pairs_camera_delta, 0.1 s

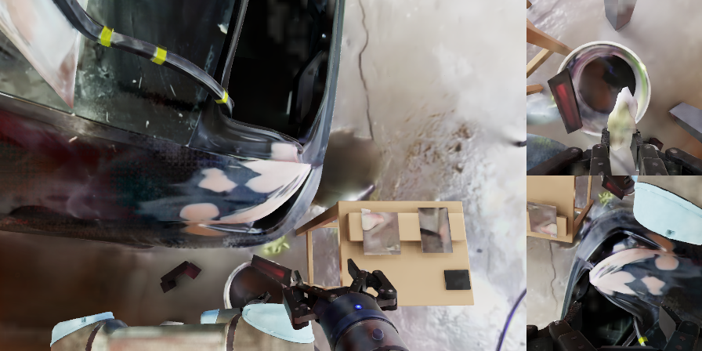R 92 146 594, -14 -26 95, -98 16 -10, 80. L -32 438 1293, -9 21 97, -68 70 -22, 25. Camera 2003, 6 -23 -97

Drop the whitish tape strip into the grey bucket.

R: position x=+0 y=+0 z=+0 rotation rx=+0.1 ry=+0.0 rz=+0.1 grip=-1 | L: position x=+4 y=+2 z=+49 rotation rx=-0.9 ry=+0.9 rz=-2.9 grip=-24
